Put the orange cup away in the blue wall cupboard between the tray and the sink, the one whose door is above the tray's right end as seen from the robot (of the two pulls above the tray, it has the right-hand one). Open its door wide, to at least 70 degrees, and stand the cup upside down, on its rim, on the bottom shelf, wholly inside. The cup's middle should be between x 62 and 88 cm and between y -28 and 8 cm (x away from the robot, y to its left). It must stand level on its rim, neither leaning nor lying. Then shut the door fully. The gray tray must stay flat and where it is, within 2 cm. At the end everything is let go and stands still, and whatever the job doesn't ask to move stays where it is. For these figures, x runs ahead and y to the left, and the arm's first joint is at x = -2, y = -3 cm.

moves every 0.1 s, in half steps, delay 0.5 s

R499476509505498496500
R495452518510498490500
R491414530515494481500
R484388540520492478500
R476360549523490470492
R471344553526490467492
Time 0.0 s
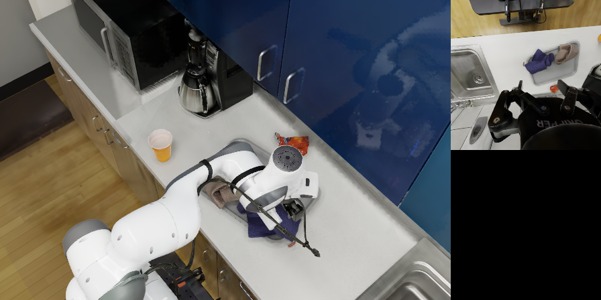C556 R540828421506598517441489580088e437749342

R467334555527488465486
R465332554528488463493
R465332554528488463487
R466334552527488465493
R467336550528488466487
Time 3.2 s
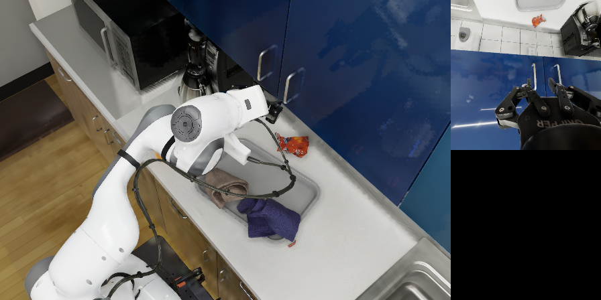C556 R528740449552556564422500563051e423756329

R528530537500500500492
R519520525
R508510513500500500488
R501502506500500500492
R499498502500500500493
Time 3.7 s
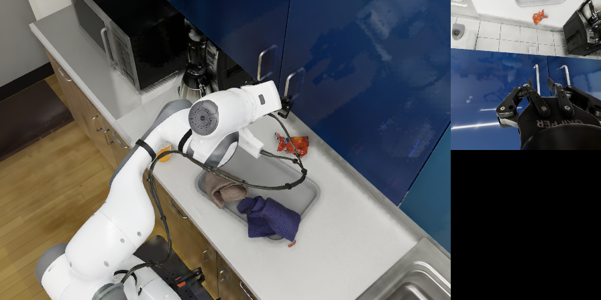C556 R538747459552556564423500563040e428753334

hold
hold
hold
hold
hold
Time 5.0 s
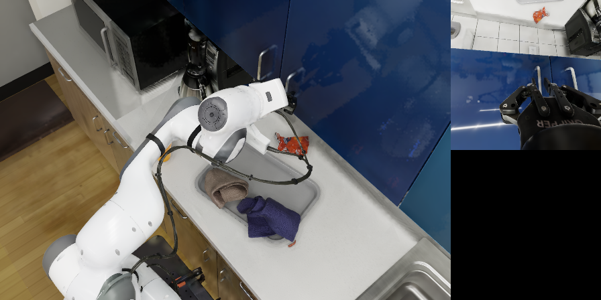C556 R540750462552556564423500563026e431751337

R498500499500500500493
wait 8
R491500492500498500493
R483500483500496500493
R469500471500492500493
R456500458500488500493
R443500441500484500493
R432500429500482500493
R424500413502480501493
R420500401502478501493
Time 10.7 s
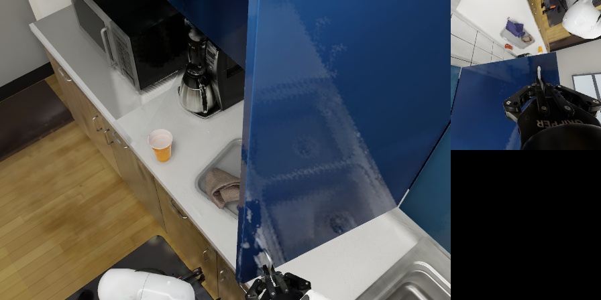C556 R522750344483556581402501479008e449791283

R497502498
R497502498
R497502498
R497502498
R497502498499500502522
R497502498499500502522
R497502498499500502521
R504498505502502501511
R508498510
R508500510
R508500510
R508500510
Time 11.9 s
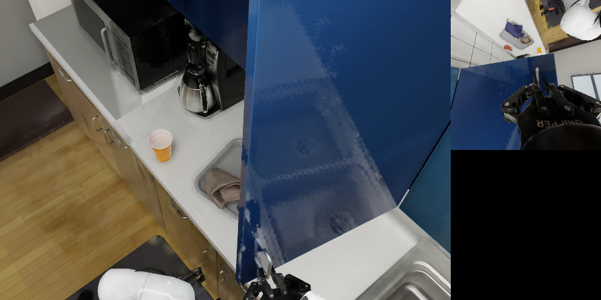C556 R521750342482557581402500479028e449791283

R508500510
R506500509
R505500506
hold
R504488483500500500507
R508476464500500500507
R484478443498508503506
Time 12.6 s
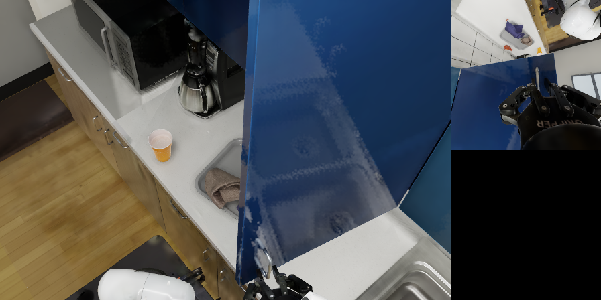C556 R522750343483556581402500479030e449791283

R458484427493514507500
R414512435485526514500
R379536450480536518500
R352558475476544525500
R339576500475546529500
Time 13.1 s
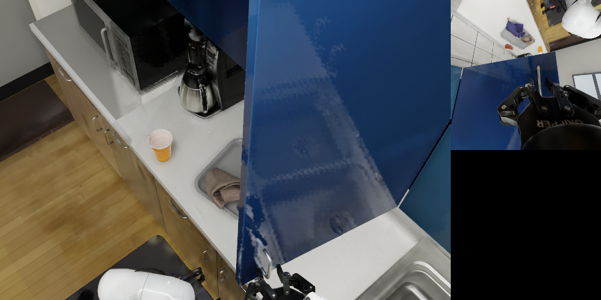C556 R523748341484555582402500481037e447791283

R341590529478546536500
R350596552481544538500
R367600576483542542507
R381600595485542543507
R399598615488542542513e356538595
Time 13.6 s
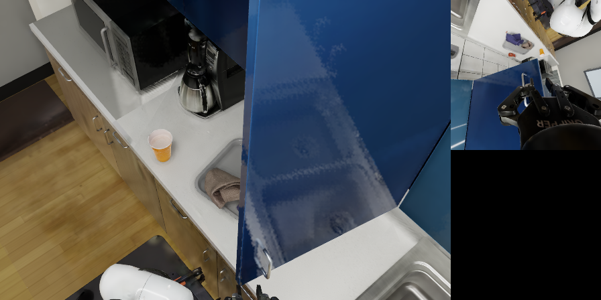C556 R506752332495562578401487504037e431793285

R412598627489542544508e366532609
R427596637490542542513
R437596644490540542507
R447594651490540542513
R452594654490538542508e417520623
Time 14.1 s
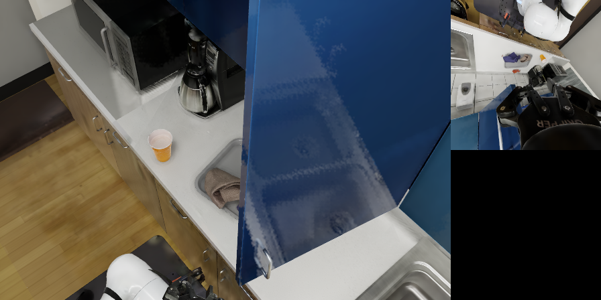C556 R483768344498572569413465534045e401797297

R459592657492538540513e427518622
R467592657491538538507
R474592657491538538513
R478590658491538538508
R482588656492538536514
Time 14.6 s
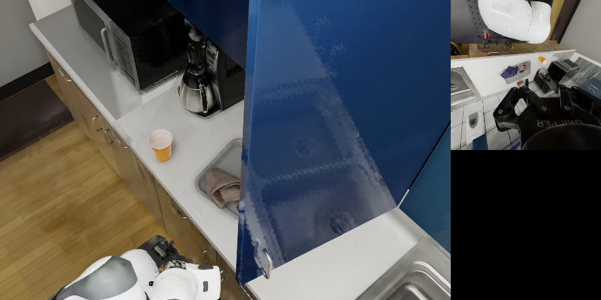C556 R472784370492577563436447556067e384799316

R483588654492536536507
R486586651492536536506
R488586650492536536500
R492584648491536538500
R495584647491536538500
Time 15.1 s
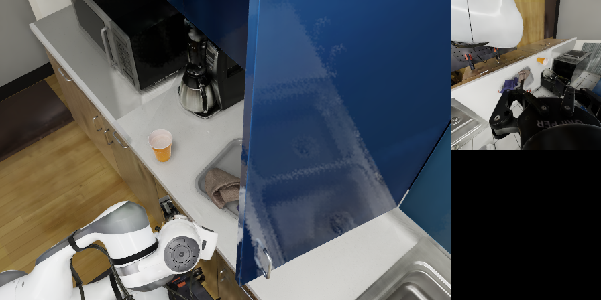C556 R467800401484579559465440572082e376798333

R496584646492534540500
R496584646490534542500
R495584645492534543500
R493586646491534545500e544418570
R489586646490534546500e554412574
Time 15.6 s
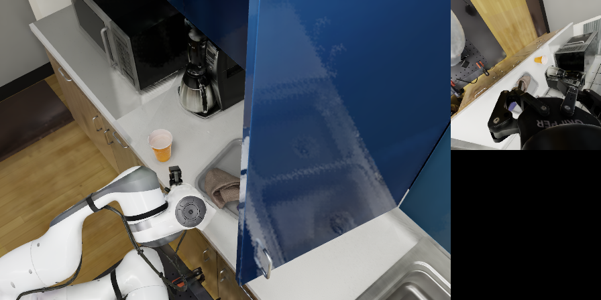C556 R463817430478579558495440580089e374796344

R485584648491532548500
R480582649492532550500
R480584649494532551500
R476586644494534554500
R472586642496534555500
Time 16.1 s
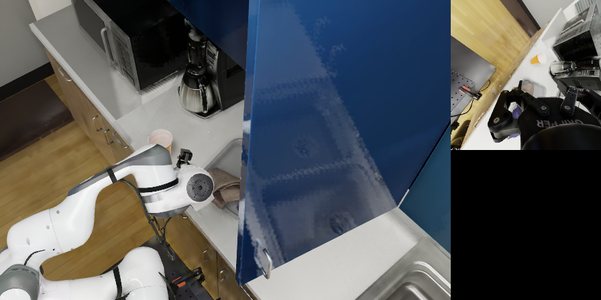C556 R462835455473576559527447581089e378788355

R468584634496534555500e600426601
R464582629498534555500e604436599
R461574616500532553500
R459566608502532553500
R464554594504528547500
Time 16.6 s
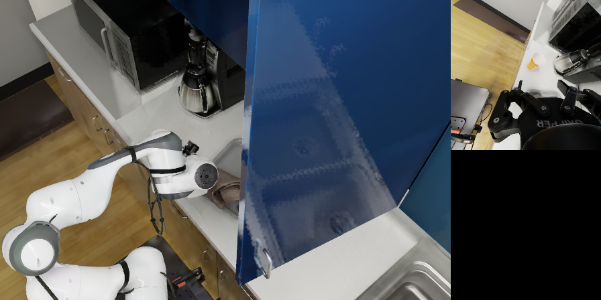C556 R457855479465571562558464574089e388776369

R467548582505526542500
R474536569505522535500
R478530560505520528500
R487512550505514518500
R494500540504508512500
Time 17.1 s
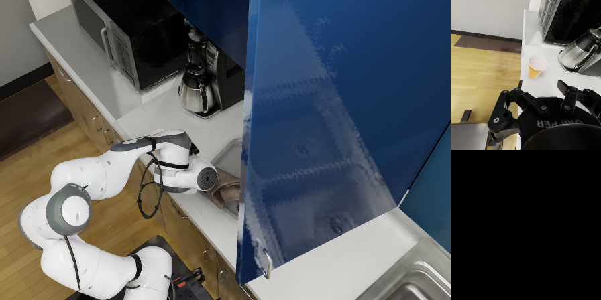C556 R450873495459562567579487560089e400769384

R499490533504504508500
R503486531504504505500
R504486529505502503500
R502486528505502503500
R503488524
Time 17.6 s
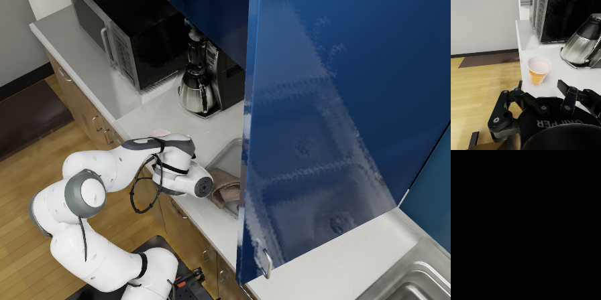C556 R445881501457555571585499552089e405770392

R501494516
R500498507
hold
hold
hold
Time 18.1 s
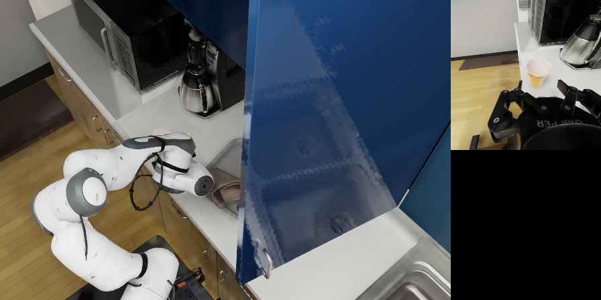C556 R446880504457554573586500551089e405770393

hold
R500520500507500505500
R499540502514500507500
R499568504520498509500
R503588507525498510500
R498594520525498510500
R490590535523498509500
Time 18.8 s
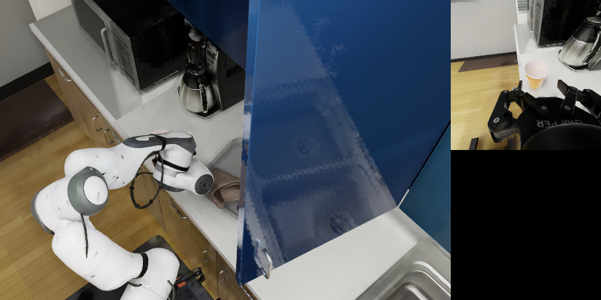C556 R446879505457552574586501550089e406772396

R478574553519496504500
R466558567516496501500
R461540570511494498500e511544540
R458524571509494497500e518526530
R467510565508496496500
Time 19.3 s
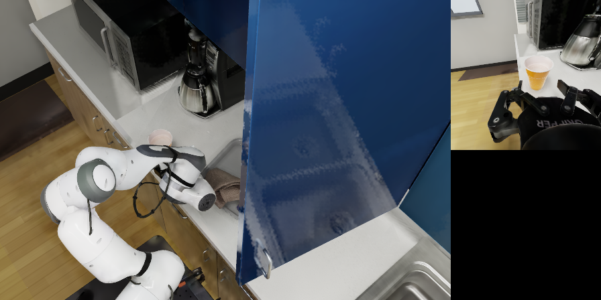C556 R445894507454537580587503549089e407781407

R478500560508500496500
R485494550506500495500
R486494541505500493500e524488507
R490492532505500493500e524484504
R493486524505500493500
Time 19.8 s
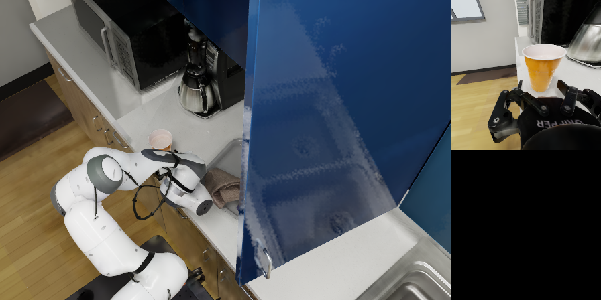C556 R438905516451532581586504551089e408791416

R496478519505500493500
R496476517505498493500
R494474515505498493500
R493474514505498493500
R493476510503498495500
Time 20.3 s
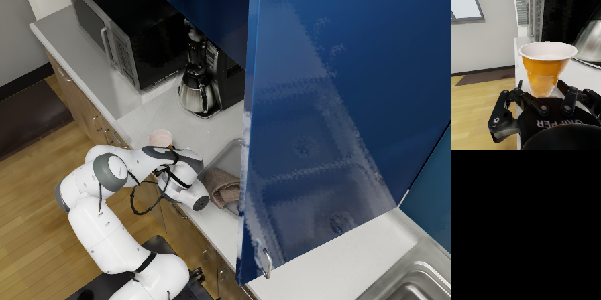C556 R436907521451531581586504550089e410793418

R494480505
R496488499
R498496496500500500492
R501502496500500500492
R502504494500500500494
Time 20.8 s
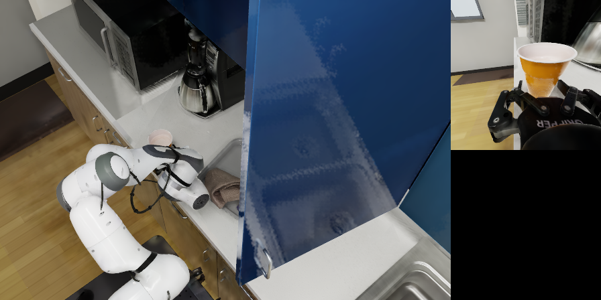C556 R436906523452531582586501550089e411793419

R502504494
R502504494
R501502496
hold
hold
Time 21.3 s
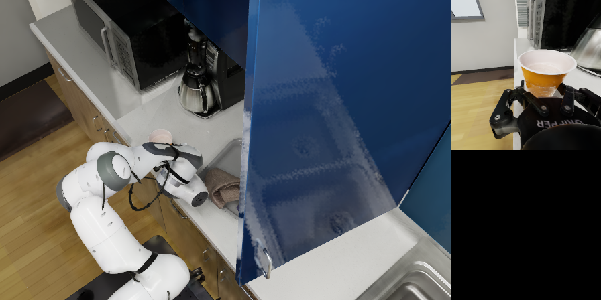C556 R436904524452531582586500551080e412790418

hold
hold
R498498499500500500460
R498498499500500500460
R498498499500500500460
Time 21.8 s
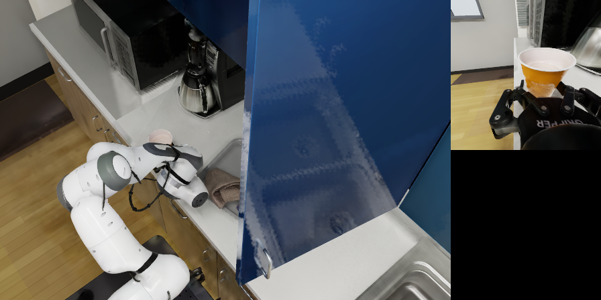C556 R436905523452531582586500550081e412791418

R498498499500500500460
R498498499500500500460
R498498499500500500460
hold
hold
hold
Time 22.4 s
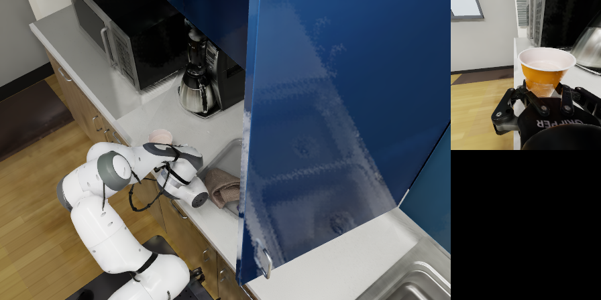C556 R436905523452531582586500550070e412791418

hold
hold
hold
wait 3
R503480502
R506460502499500497490
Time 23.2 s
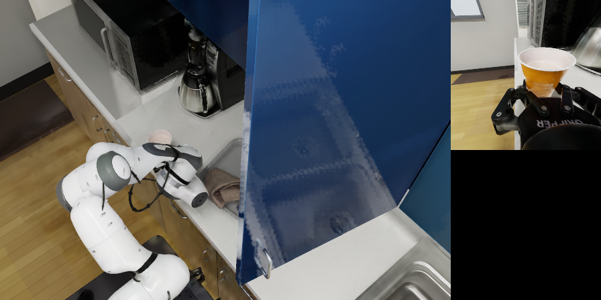C556 R436905523452531582586500551070e412790418

R521436498502502487490
R536418491502502477490
R557410481503504461490e510414436
R571406474505506447490e511408428
R584408466504506437490
R592412459505506433490
R593418453502504431490
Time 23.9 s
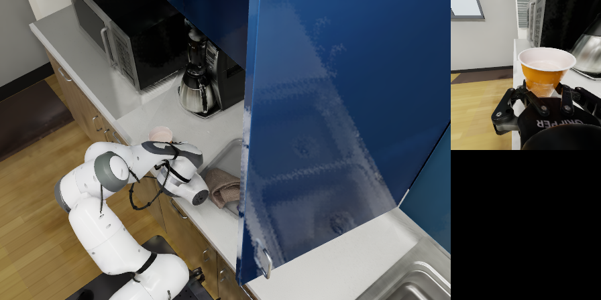C556 R439897524454532583586495550070e411786414

R594422448501502428490
R594422446500502427490
R595422444500502427490
R593420440497502427490
R592416437495500426490
